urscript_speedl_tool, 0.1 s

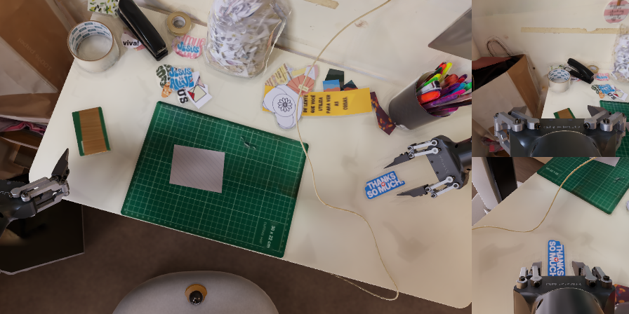R 372 674 99, -46 87 -19, -39 -1 92, 52. L -231 543 124, 7 56 82, 99 3 -11, 102. Camera 700, 10 97 20, 99 -11 0

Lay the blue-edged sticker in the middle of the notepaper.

speedl(in_tool([0.010, 0.004, 0.034, 0.00, 0.00, 0.00]), a=5) # right
rq_move(128) # right
speedl(in_tool([0.000, 0.000, 0.000, 0.00, 0.00, 0.00]), a=5) # left
rq_move(0) # left
